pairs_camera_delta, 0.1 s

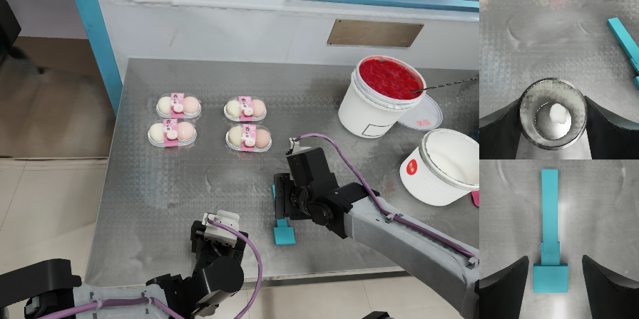R 122 115 703, -13 0 99, 99 -2 13, 56. L -38 160 658, 19 -61 77, 97 23 -5, 59. Camera 698, 11 -56 -82

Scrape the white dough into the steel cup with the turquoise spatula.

R: position x=-2 y=-6 z=-16 rotation rx=+0.6 ry=-0.8 rz=+0.3 | L: position x=+6 y=+18 z=+10 rotation rx=-1.8 ry=-0.1 rz=+2.8 grip=-19
